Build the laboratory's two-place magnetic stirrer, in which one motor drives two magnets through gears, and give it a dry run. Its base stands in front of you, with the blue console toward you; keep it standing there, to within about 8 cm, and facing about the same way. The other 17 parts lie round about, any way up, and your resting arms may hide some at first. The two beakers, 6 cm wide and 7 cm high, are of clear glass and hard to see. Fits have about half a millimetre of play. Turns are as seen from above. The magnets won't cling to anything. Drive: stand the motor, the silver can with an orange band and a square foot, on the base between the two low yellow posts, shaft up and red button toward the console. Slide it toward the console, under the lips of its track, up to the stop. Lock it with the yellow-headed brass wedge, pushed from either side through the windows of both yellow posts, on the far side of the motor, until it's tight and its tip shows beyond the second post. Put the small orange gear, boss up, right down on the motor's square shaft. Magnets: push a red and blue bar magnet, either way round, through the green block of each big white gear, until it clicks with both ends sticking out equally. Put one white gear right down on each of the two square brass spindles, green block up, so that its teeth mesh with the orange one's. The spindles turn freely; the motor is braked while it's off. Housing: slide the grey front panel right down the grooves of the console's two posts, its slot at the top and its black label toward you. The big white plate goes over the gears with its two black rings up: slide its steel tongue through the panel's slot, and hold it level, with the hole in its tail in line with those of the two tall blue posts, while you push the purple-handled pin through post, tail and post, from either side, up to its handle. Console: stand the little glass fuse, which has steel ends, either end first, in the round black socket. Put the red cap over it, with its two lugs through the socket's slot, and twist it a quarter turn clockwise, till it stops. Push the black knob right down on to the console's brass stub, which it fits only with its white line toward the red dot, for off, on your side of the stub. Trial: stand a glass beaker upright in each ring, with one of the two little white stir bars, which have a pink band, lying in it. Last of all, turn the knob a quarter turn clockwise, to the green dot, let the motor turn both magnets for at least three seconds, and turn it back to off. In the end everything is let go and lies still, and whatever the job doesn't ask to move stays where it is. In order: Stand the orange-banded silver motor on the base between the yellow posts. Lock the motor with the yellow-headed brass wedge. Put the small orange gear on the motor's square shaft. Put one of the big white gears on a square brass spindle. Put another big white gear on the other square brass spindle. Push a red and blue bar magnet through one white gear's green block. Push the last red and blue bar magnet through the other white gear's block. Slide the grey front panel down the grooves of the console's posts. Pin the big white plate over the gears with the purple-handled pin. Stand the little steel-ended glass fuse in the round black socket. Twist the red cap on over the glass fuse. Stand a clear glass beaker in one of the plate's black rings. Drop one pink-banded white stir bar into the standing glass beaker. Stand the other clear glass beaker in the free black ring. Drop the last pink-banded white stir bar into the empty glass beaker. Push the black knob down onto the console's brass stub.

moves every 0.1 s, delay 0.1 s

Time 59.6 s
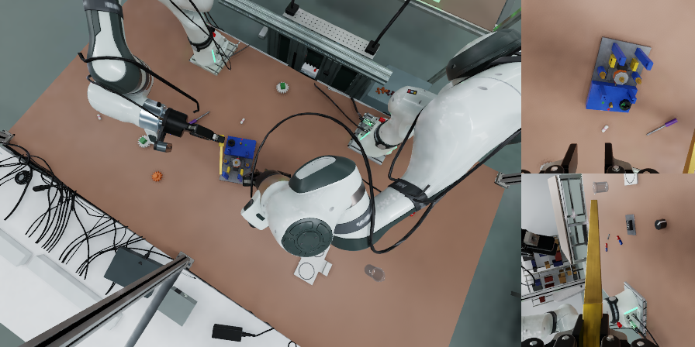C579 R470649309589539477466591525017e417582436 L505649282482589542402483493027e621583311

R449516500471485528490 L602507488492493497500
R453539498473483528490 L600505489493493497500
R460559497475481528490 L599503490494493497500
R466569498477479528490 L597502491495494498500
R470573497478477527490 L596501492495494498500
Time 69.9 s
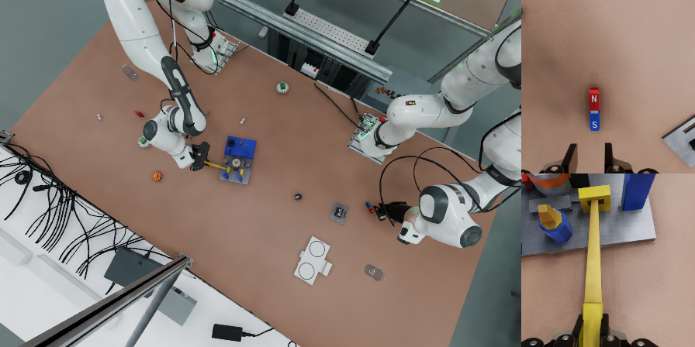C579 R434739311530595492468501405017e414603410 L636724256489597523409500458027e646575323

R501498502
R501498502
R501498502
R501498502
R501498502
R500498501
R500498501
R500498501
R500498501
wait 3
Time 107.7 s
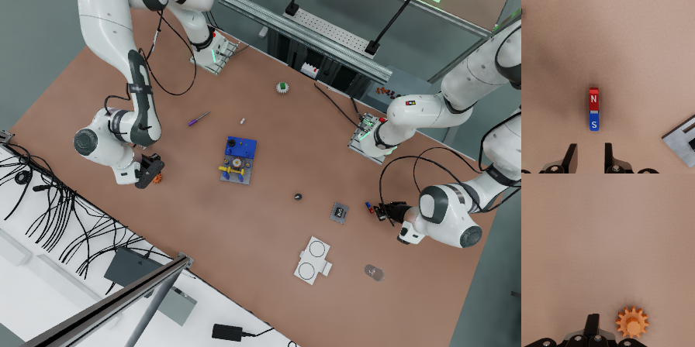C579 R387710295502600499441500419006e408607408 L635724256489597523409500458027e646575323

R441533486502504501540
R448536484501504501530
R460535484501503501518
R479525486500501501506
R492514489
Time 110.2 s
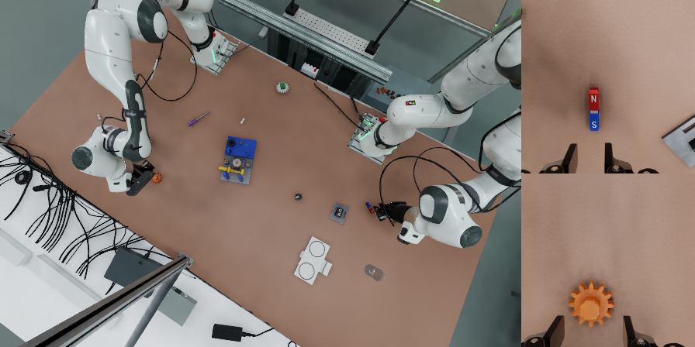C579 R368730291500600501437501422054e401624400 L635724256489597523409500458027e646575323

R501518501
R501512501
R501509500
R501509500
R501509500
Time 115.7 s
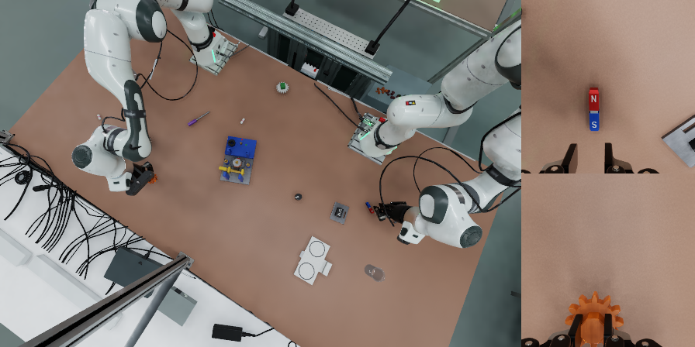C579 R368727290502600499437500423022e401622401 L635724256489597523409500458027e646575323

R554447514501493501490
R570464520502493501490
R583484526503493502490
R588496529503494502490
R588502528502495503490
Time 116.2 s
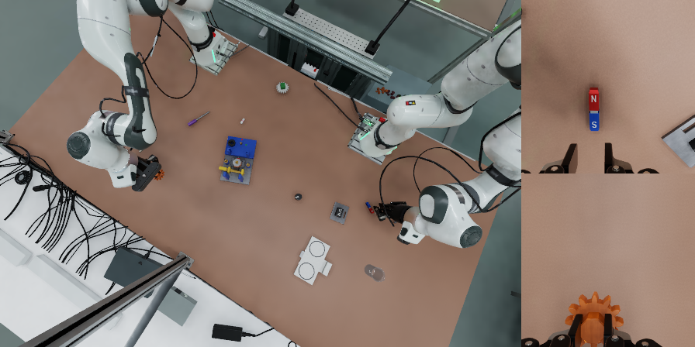C579 R391709292505600498445501417022e408608407 L635724256489597523409500458027e646575323

R585503526501495504490
R583502525500495504490
R582501524500496504490
R582500523499496504490
R582499521499496505490
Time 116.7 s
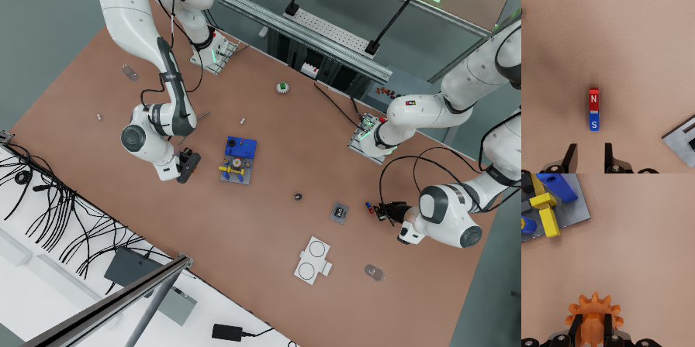C579 R427709300506600501453503412022e419600412 L635724256489597523409500458027e646575323

R582499520499496504490
R582499519499495504490
R577501516498496504490
R573503515498496504490
R553512510498498504490
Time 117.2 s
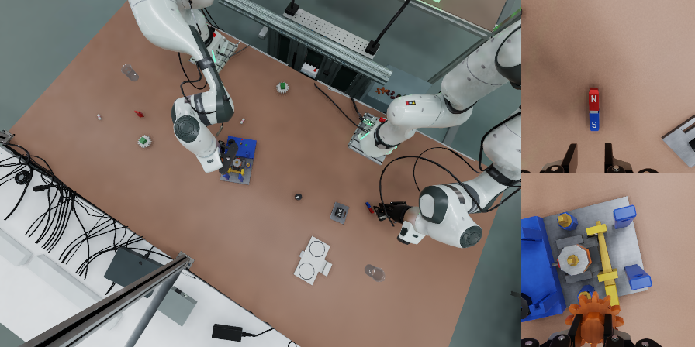C579 R461709307505600502461504408022e428598414 L635724256489597523409500458027e646575323

R536520506498499503490
R516527500498501503490
R504533495498502503490
R499530493498502503490
R499524493498502502490
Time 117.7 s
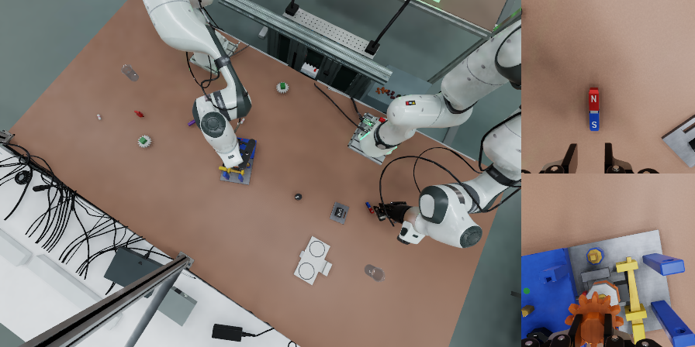C579 R473714311504600502464503407022e433599414 L635724256489597523409500458027e646575323

R499518493498502502490
R499514493498502502490
R498511494498502503490
R498511494498502503490
R498510494498502503490
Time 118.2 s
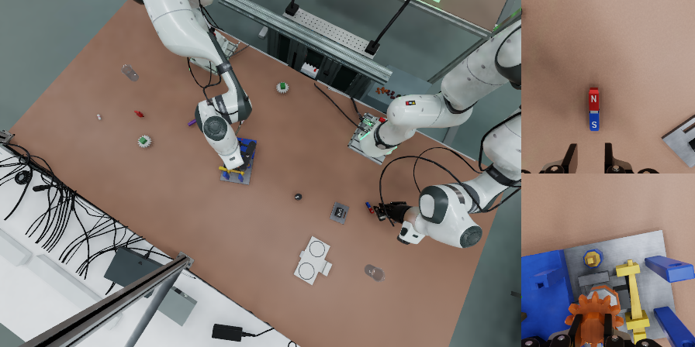C579 R473718311504600502464503407022e433601412 L635724256489597523409500458027e646575323

R498510494498502502490
R499509494498502502490
R498508494498503502490
R498508494498503502490
R498508494498502503490
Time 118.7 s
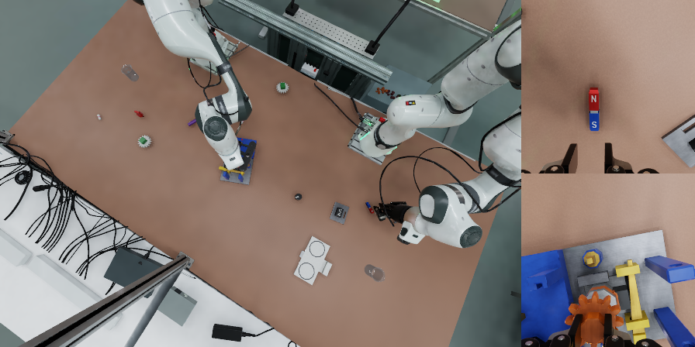C579 R473719311504600501464503407022e433601412 L635724256489597523409500458027e646575323

R499508495499502502490
R500506497
R502502497
R502499497
R502497497
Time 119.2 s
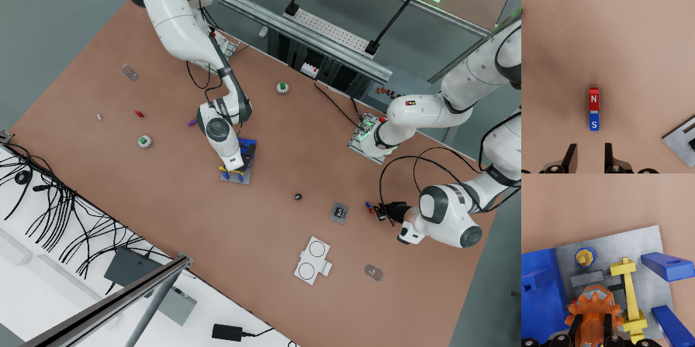C579 R472721310502600500462501408022e433602411 L635724256489597523409500458027e646575323

R502497498
R502498499
hold
hold
hold
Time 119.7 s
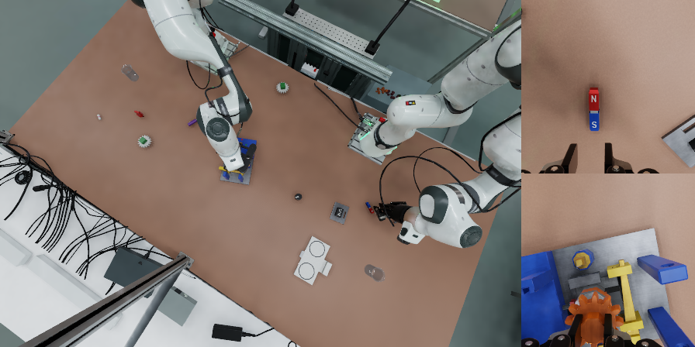C579 R473720309502600499462500408022e434602411 L635724256489597523409500458027e646575323

hold
hold
hold
hold
hold
R500502501
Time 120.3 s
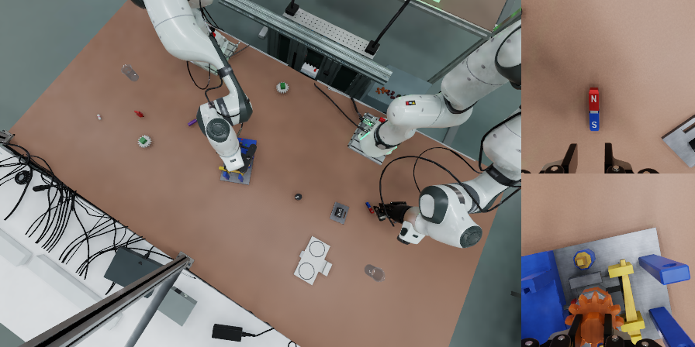C579 R473721309502600500462501408022e434603411 L635724256489597523409500458027e646575323

R499503502500499501490
R499505503
R499506504
R500506504
R500505503
R500504503
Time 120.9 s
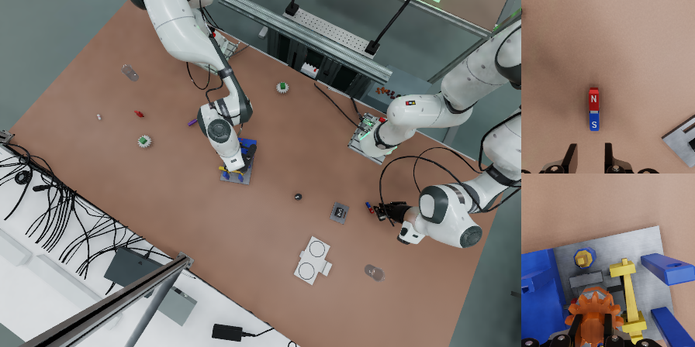C579 R472722310501600501462501407022e434603410 L635724256489597523409500458027e646575323

R500504502
R500503502
R500502501
R500502501
R500502501
R500502501
R500502501
R500502501
R500502501
R500503501
R500503501
R499503501
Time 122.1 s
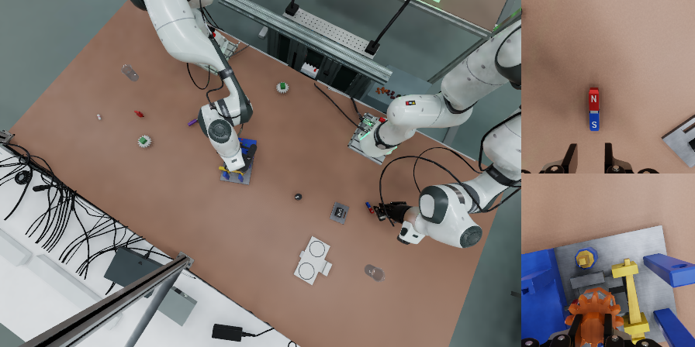C579 R473723310501600501462501407022e434603410 L635724256489597523409500458027e646575323

R499501500
R499502499
R499503499
R499504499
R499504499
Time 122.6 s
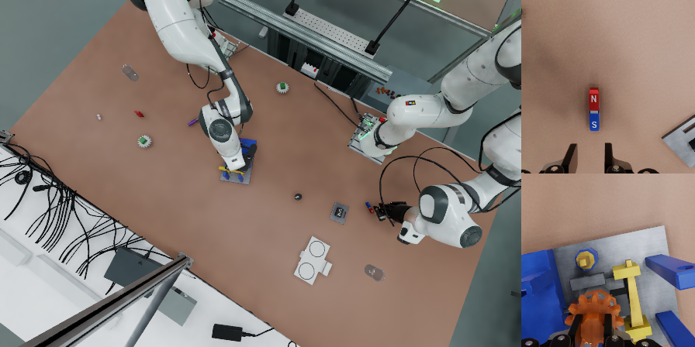C579 R473725311501600500463500407022e434603410 L635724256489597523409500458027e646575323

R499503499
R499503499
R499504499
R499505499
R499505499
R499505499
R499505499
R499505499
R499505499
R499505499
R499505499
R499505499
R499502499
R499499499
R499499499500500500516
R499499499500500500516
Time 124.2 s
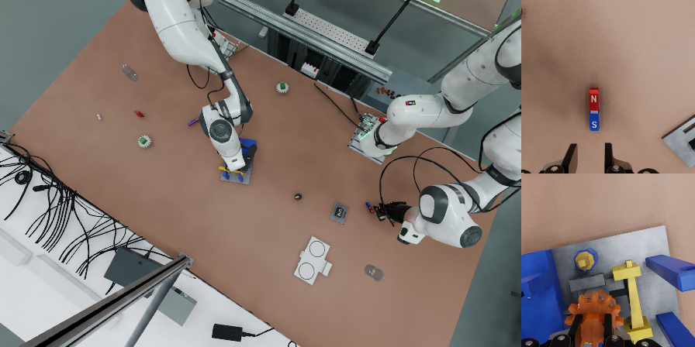C579 R473726310501600500463500407022e434604410 L635724256489597523409500458027e646575323

R499499499500500500516
R499499500500500500511
R499498500
R499498500
R499498500
R499498500
R499498500
R499498500
R499498500
R499498500
R499498500
R500498501
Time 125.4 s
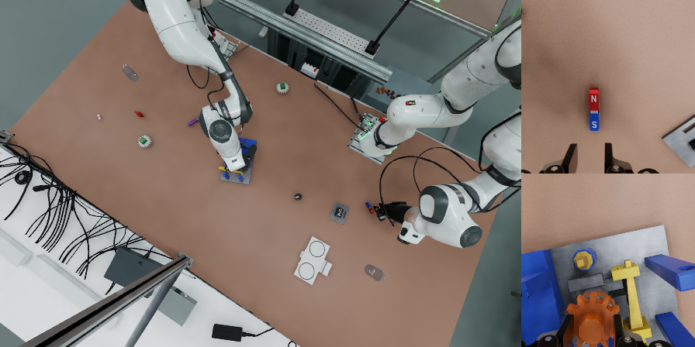C579 R473726310501600500462500407038e434604410 L635724256489597523409500458027e646575323

R500498501
R501498501
R501498501
R501498501
R501498501
R500498501
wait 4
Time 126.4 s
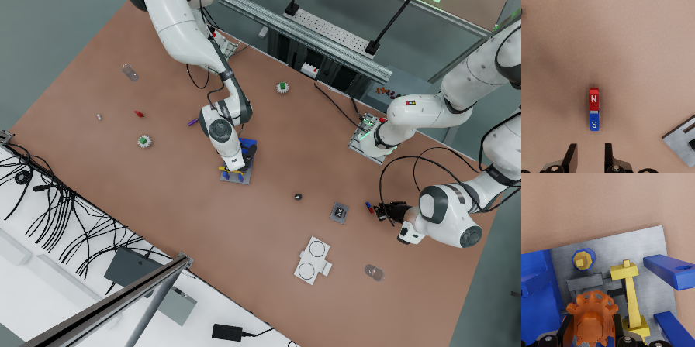C579 R473726310501600499462500407038e434603410 L635724256489597523409500458027e646575323

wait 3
R500489501
R499477501
R489469503
R480464505500501499500
R458473511500503499500
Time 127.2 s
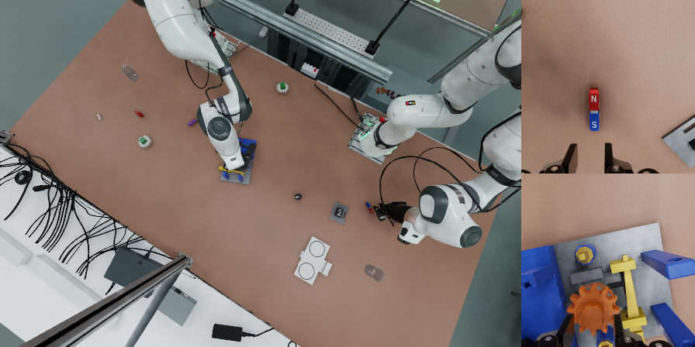C579 R471720310500600500462499407038e433601412 L635724256489597523409500458027e646575323

R438484518500505499500
R422496524501506499500
R415501528500506498500
R415503528499506498500
R417503527498506498500
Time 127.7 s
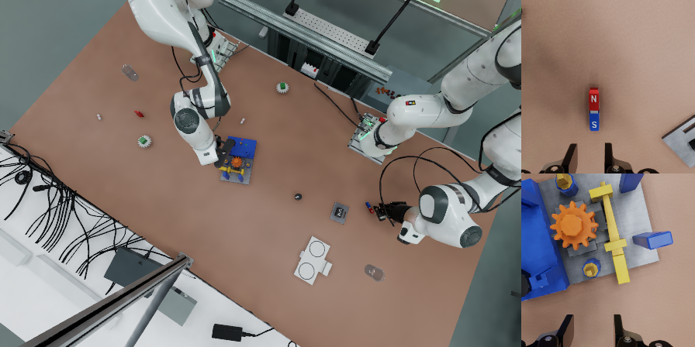C579 R446714315499600501456501410038e426593419 L635724256489597523409500458027e646575323

R420502527498506498523
R421501526498506498523
R422500525498506499522
R422500524498506499511
R422500523498506499500
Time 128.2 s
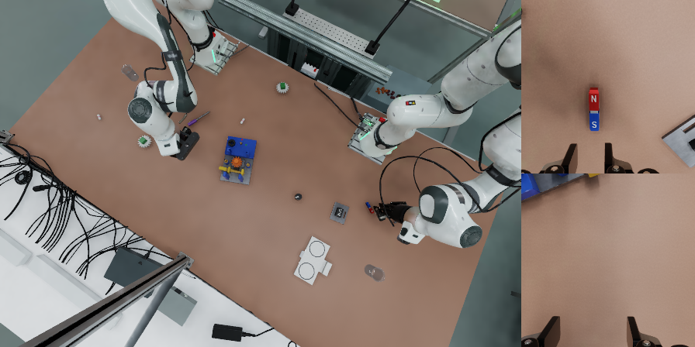C579 R413714324499600502448501415061e417588426 L635724256489597523409500458027e646575323

R422501522497506499500
R421501521497506499500
R422502521497506499500
R422502520498506499500
R422502519498506499500
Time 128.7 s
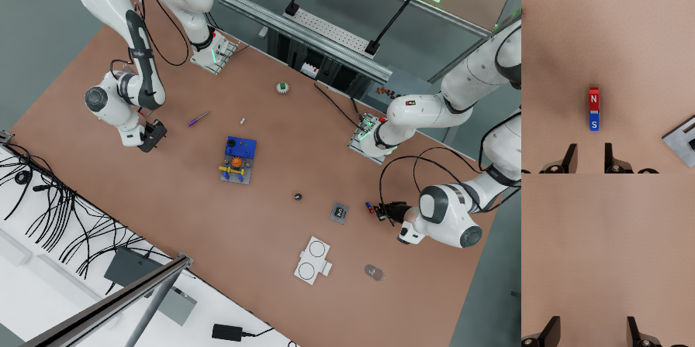C579 R380714333500600502440501420060e409586431 L635724256489597523409500458027e646575323

R424504517498506499500
R426506514498506499500
R442513507498504499500
R457520501498503499500
R477521494
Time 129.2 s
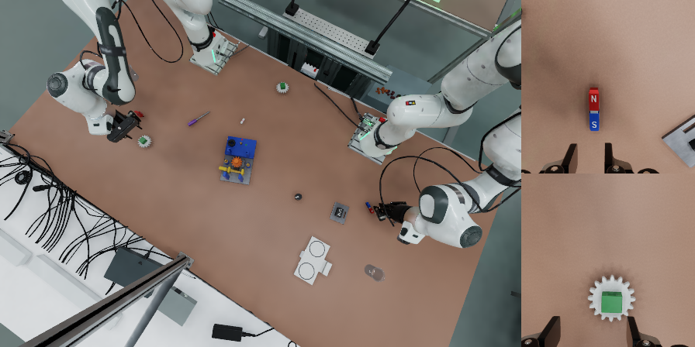C579 R353714343500600501433501426060e403587433 L635724256489597523409500458027e646575323

R489519489
R495514487
R496510488
R497508490
R498506493
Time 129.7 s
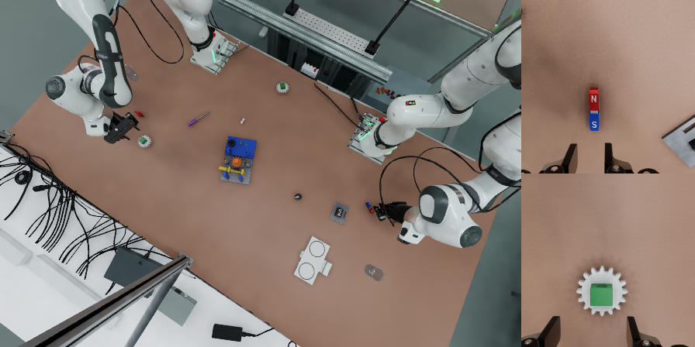C579 R349718342500600501432501426060e400589430 L635724256489597523409500458027e646575323

R499503497
hold
R499499501
R500498502
R501498502
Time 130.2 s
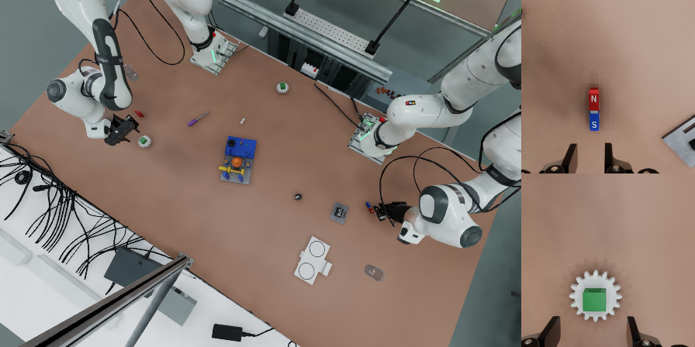C579 R348719340501600500433500426060e399590429 L635724256489597523409500458027e646575323

R501498501
R502498501
R501498502
R501498502
R501498502
R501498502
R501498502
R501498502
R501498502
R501498502
R501499502
R501499502
R501500502
R501500503
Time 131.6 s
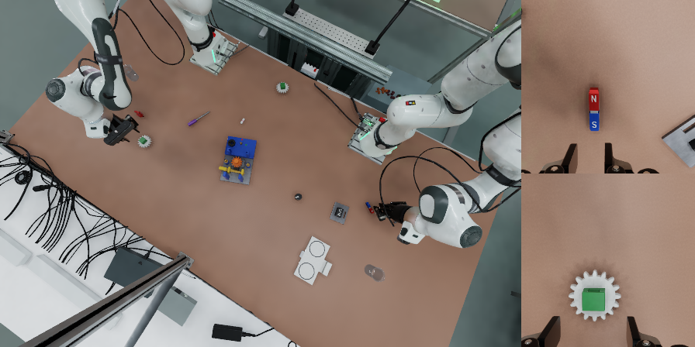C579 R348719340501600500433500426060e399590429 L635724256489597523409500458027e646575323

R501501503
R501501502
hold
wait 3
R501514500
R501526500
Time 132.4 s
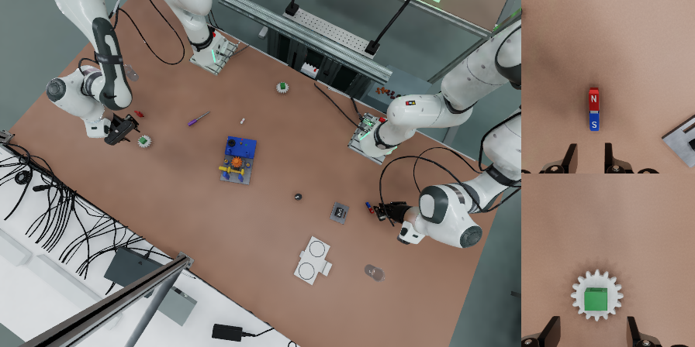C579 R348719341501600500433500426060e399590429 L635724256489597523409500458027e646575323

R501530499
R499534496
R498534493
R497532491
R497529490
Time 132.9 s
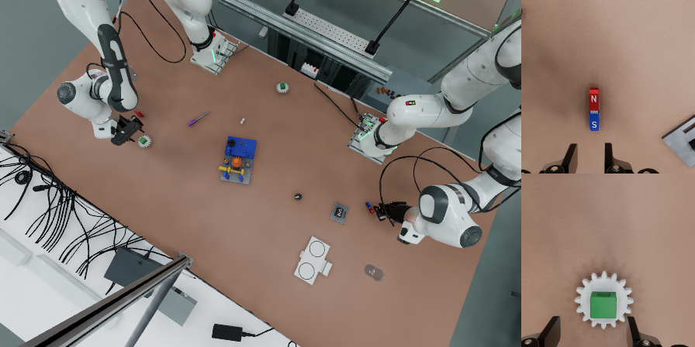C579 R349726343501600500433501426060e398591428 L635724256489597523409500458027e646575323

R497523490
R498520490
R498518490
R497518490
R497519490
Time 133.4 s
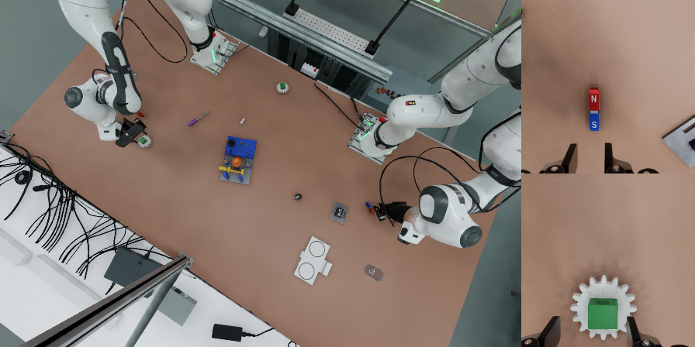C579 R350731343501600501433501426060e397594425 L635724256489597523409500458027e646575323

R497520490
R497519490
R497516490
R497513490
R497511490
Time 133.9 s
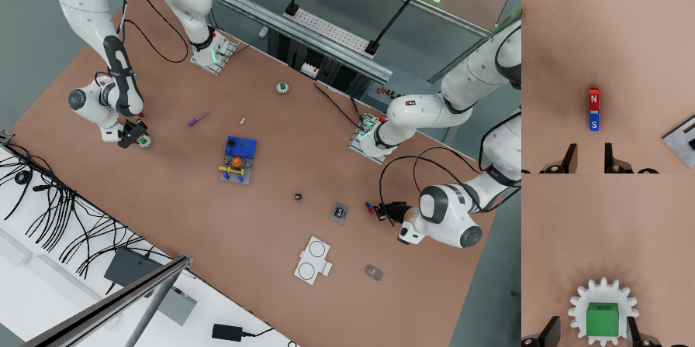C579 R350734343501600501433501426060e396595424 L635724256489597523409500458027e646575323

R497510490
R497509490
R497507492
R498505494
R498502497
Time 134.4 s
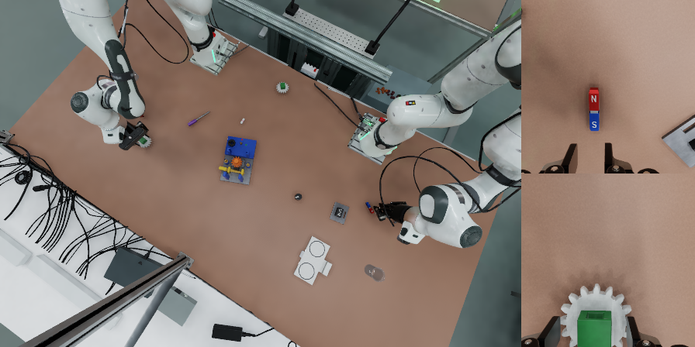C579 R349737341501600500433500426060e395597422 L635724256489597523409500458027e646575323

hold
R500497501
R501497502
R501497502
R501498503
R502498502
R502498502
R502498502
R501498503
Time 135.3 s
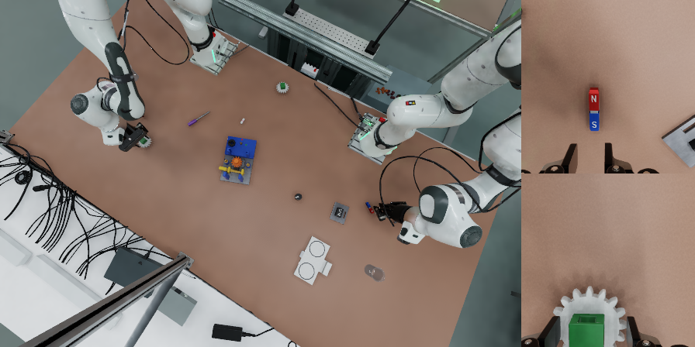C579 R349738340501600500433500426060e395598421 L635724256489597523409500458027e646575323

R501498503
R501498503
R501498503
R501498503
R501498503
R501498503
R501499502
R501499502
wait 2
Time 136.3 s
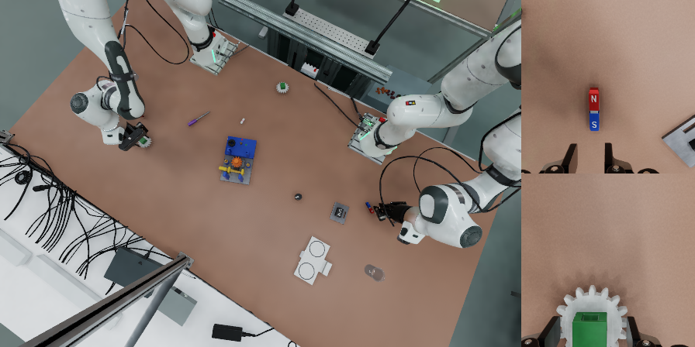C579 R349737340501600500433500426060e395597422 L635724256489597523409500458027e646575323

hold
R500500500500500500460
R500500500500500500460
R500500500500500500460
R500500500500500500460
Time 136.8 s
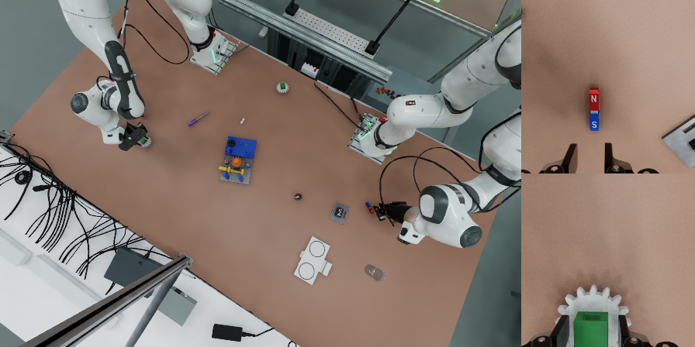C579 R349737341501600500433500426038e395597422 L635724256489597523409500458027e646575323

R500500500500500500469
R500500500500500500472
R500500500500500500472
R500500500500500500472
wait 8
R500489499
R500477499
R503459499500499500490
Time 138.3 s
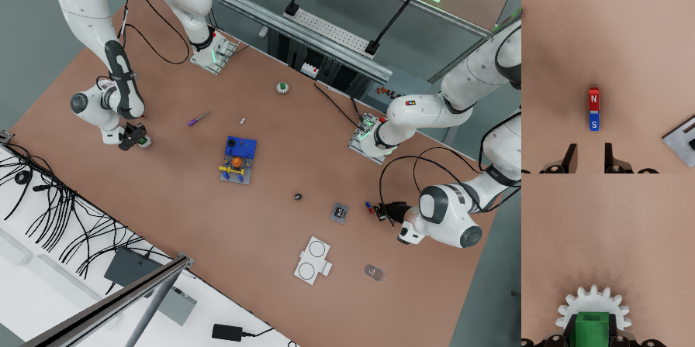C579 R349736341501600500433500426029e395596423 L635724256489597523409500458027e646575323

R505445498500498500490
R517435496500495500490
R526431494500492501490
R545446490500489501490
R559462487500487502490
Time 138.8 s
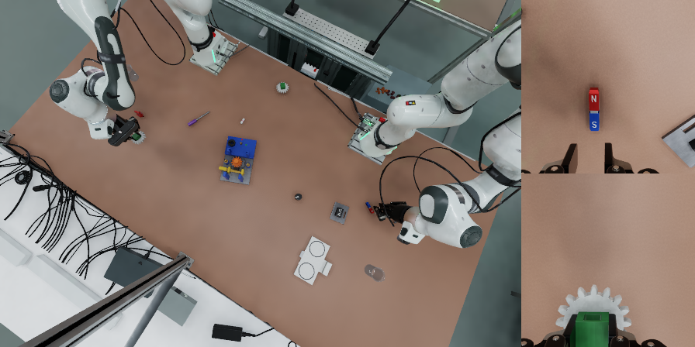C579 R354716338502600499435501424029e401589430 L635724256489597523409500458027e646575323

R571482485500486502490
R578495483501486502490
R580501482501487502490
R579502480501488503490
R577501478500488503490
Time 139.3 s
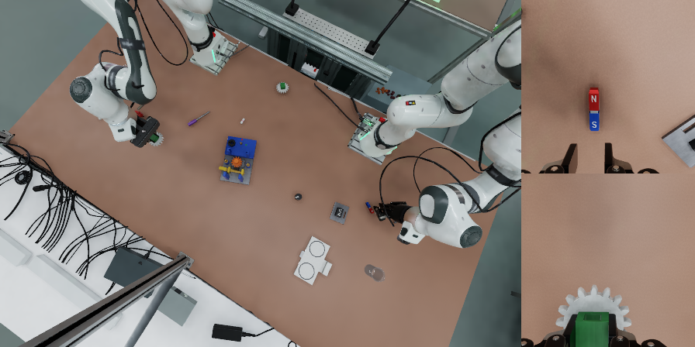C579 R384708332503600500449501414029e409584434 L635724256489597523409500458027e646575323

R576500477500488503490
R576500476500488503490
R576501474500488503490
R577501471500488502490
R578503468500488502490
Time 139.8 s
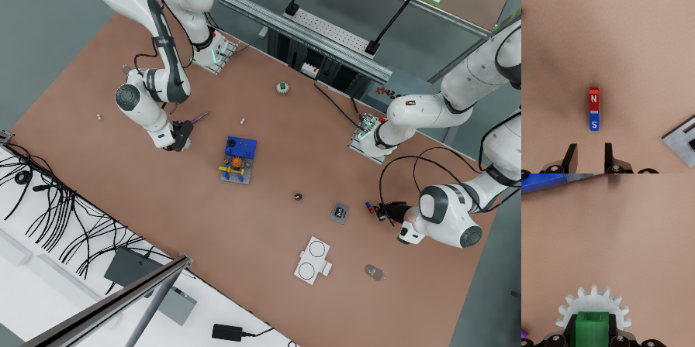C579 R416707327502600500463501407029e416584432 L635724256489597523409500458027e646575323

R578506465500488501490
R579508463500488501490
R575511463500489501490
R571514463500490501490
R552521467500493501490
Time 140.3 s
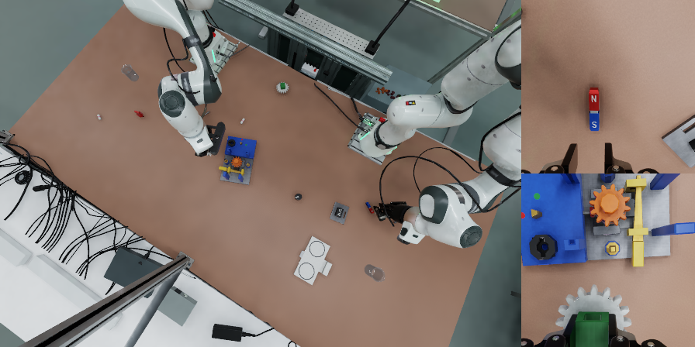C579 R447706320501600499478500403029e422588427 L635724256489597523409500458027e646575323

R535528472501495501490
R517533477501497501490
R506535481
R502529482
R502523483
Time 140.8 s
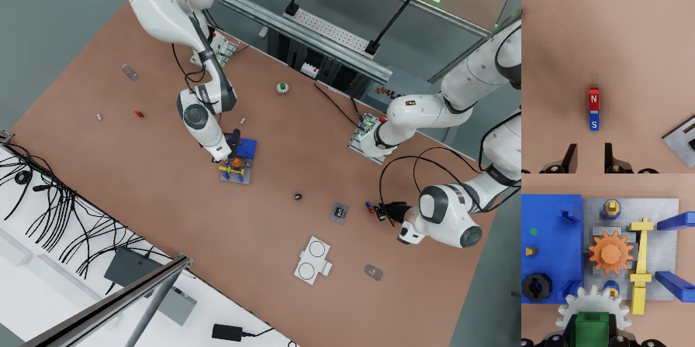C579 R459714317501600502483502401029e425594419 L635724256489597523409500458027e646575323

R501518482
R501515483497500502490
R501514483497500502490
R501514484
R502513484
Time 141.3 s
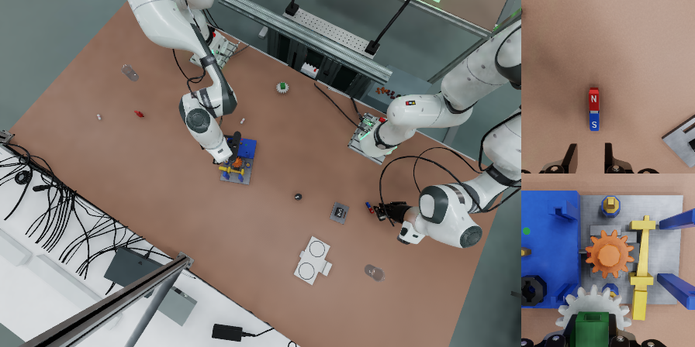C579 R459717316501600502483502401029e425595417 L635724256489597523409500458027e646575323

R502512485
R502511485
R502510485
R502510485
R502509487
